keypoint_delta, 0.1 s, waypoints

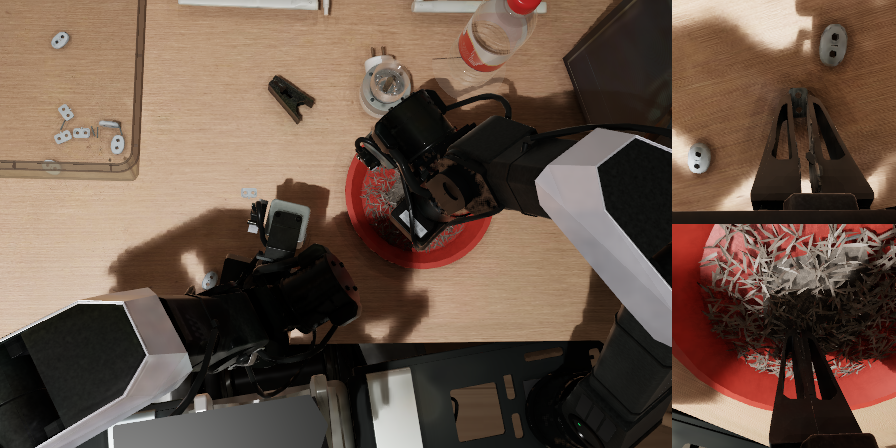R 168 826 113, -2 100 -1, 71 2 70, 0. L -3 833 48, 8 91 41, 97 2 -23, 8. Camera 850, 8 99 11, 100 -8 0

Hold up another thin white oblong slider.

R500501499500500501500500501 L501498500501498503510499501
